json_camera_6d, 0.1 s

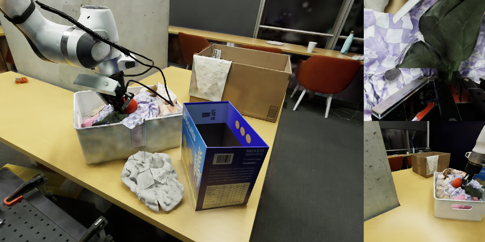R -227 -35 783, -1 76 65, -95 -22 24, 15. Camera 542, 7 -85 -51
{"arm": {"position": [-0.227, -0.035, 0.783], "rotation": [-0.320, 0.617, -0.719, -0.947, -0.215, 0.237], "gripper": 0.015}}

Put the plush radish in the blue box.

{"arm": {"position": [-0.213, -0.086, 0.743], "rotation": [-0.272, 0.600, -0.752, -0.962, -0.190, 0.197], "gripper": 0.000}}
